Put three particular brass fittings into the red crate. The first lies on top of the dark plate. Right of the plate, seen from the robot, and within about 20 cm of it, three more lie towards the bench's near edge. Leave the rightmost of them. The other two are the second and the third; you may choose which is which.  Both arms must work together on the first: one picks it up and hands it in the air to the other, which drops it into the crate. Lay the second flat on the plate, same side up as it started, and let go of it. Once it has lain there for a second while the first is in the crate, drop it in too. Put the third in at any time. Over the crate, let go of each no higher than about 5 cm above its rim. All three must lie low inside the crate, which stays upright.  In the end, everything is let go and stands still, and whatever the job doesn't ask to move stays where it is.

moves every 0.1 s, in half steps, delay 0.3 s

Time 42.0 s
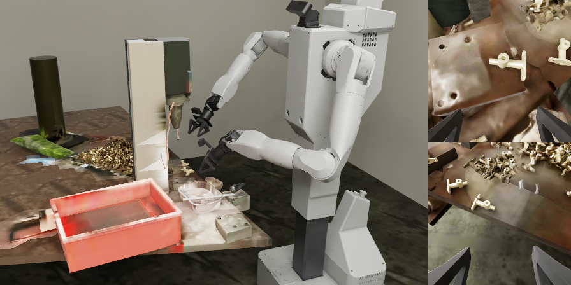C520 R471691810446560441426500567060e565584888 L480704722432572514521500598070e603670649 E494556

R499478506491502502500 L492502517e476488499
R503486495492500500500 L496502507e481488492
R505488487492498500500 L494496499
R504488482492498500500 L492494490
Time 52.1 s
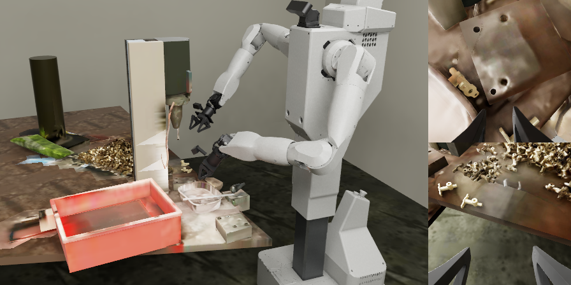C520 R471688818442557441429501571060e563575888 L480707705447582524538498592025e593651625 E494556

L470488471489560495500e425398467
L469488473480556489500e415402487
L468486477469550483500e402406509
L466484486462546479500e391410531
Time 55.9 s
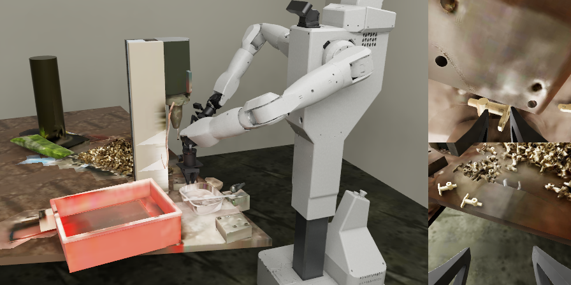C520 R471688818442557441429501571060e563575888 L470713701500600499591501542020e548615640 E494556

L502498500500500500493
L502500498500500500494
L500500498500500500494
L500500498500500500494
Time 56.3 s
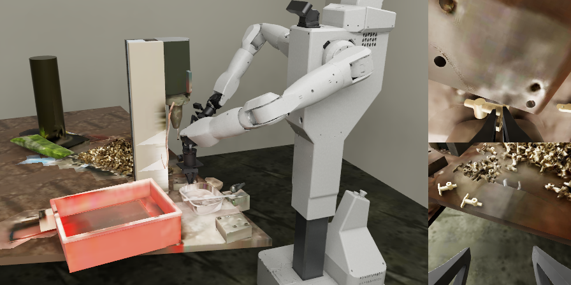C520 R471688818442557441429501571060e563575888 L470713701500600499590500543007e548615640 E494556

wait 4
L498494500502502502494
L496490501503504503495
L493486503505506503495
L491484504505508503495e514520493
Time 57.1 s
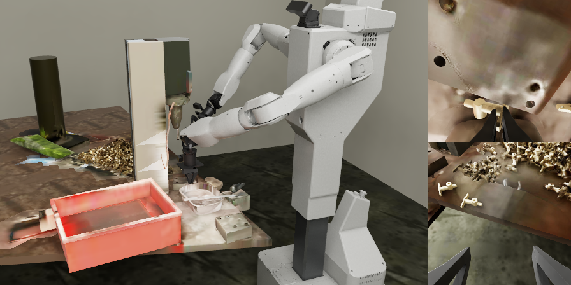C520 R471688818442557441429501571060e563575888 L471713701500600500590500543006e549615640 E494556

L489482506505508503495e518528494
L496490509508506502500
L506498510506504499500
L498492508
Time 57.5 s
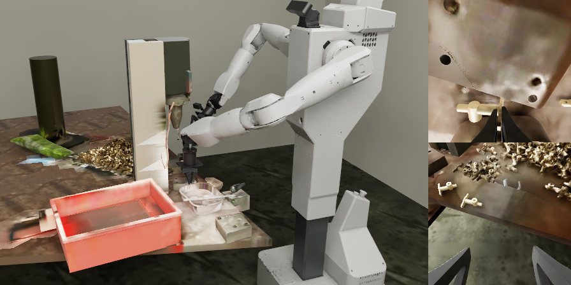C520 R471688818442557441429501571060e563575888 L468711700497600502592503538004e550616638 E494556

L494488507
L492488507
L492488508
L494490507
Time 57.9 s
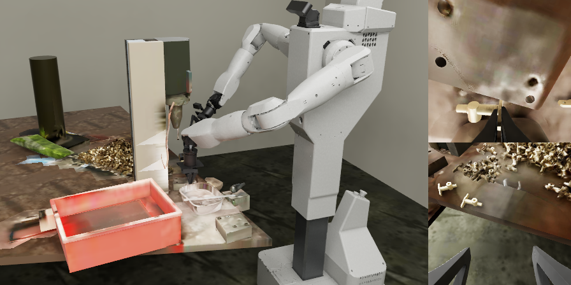C520 R471688818442557441429501571060e563575888 L470712701498600504593500536004e552619637 E494556

L497492503
L498496502
L500496502
hold
hold
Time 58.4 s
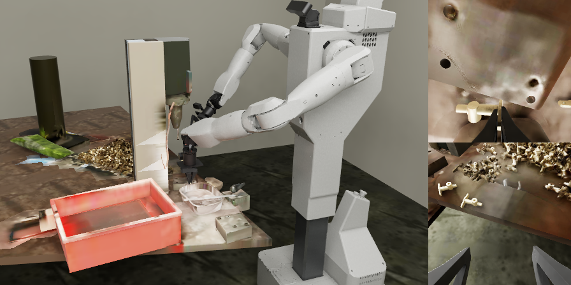C520 R471688818442557441429501571060e563575888 L470712701498600504593501536004e552618637 E494556

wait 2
L500494502500504498497
L499492504502508498497
L497484505504512501497e505506497
L493480503503516503497e510510494
L501474506514516503497
L512472503518516502497
L519466498526510504497
